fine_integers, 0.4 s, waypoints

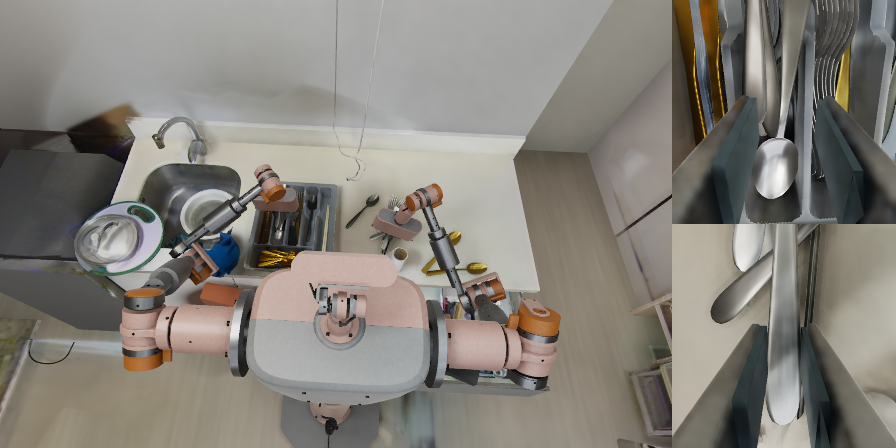R 462 -164 55, 12 12 -99, -27 -95 -14, 14. L 504 213 102, 12 -5 -99, -3 -100 5, 26. Camera -189 10 1293, 49 1 -87, 5 -100 2
46218,-16355,5543,-29752,4247,-1597,1399,50417,21350,10195,30856,-382,1825,2581

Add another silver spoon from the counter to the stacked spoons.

39743,-7204,5678,-30938,1264,-1435,0,40969,18906,10056,29731,-89,2911,2566
